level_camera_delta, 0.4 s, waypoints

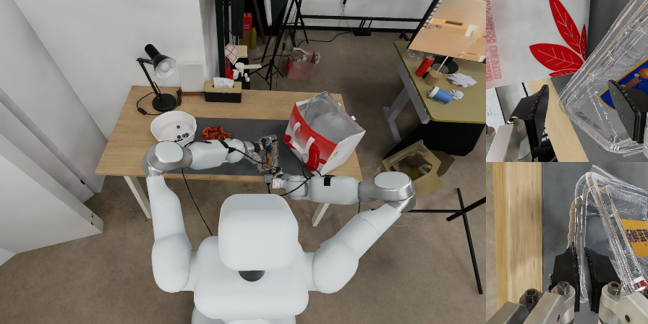R 166 1125 702, -24 67 71, -1 -73 68, 9. L 178 1047 818, 66 50 56, -38 86 -33, 50. Camera 1151, 2 83 56, 100 -2 0

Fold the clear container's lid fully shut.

R503493489501499500511 L499500501501501500500
